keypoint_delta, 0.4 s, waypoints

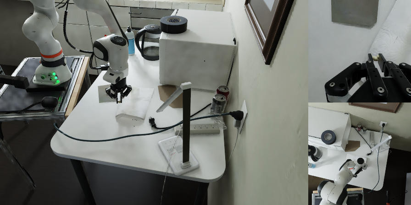R -186 743 899, -9 99 4, 95 8 30, 19. Camera 795, 0 64 76, 100 0 0

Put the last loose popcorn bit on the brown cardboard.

R426510584512501505472498505
